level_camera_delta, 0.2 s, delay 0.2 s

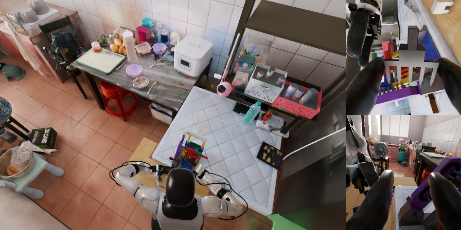R 83 1026 372, -82 -16 55, 56 -9 82, 39. L 15 1099 351, 97 25 3, -26 97 2, 61. Camera 1199, 1 82 57, 100 -2 0

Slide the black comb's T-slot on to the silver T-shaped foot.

R487516481515504499501 L501491508486479479460
